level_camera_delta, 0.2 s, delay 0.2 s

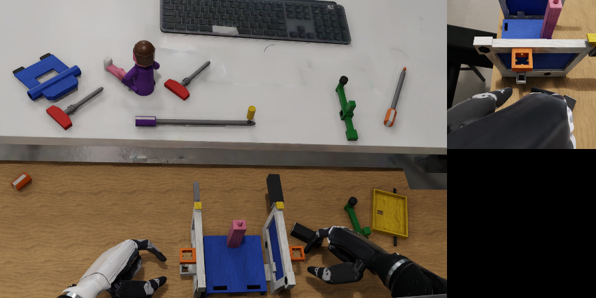R 260 771 331, -71 71 -4, -8 -2 100, 25, tips -22 92 167, -23 138 175, -27 102 120, -46 104 116, -64 103 111. L 14 785 307, 87 48 12, -13 -1 99, 26, tips -6 91 164, -5 139 175, 7 99 121, 26 105 118, 44 109 116. Camera 713, 12 81 58, 99 -14 0

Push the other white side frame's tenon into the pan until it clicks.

R492515497499500500511t500499500i500501500 L511509504498503514510t500500500i500501500
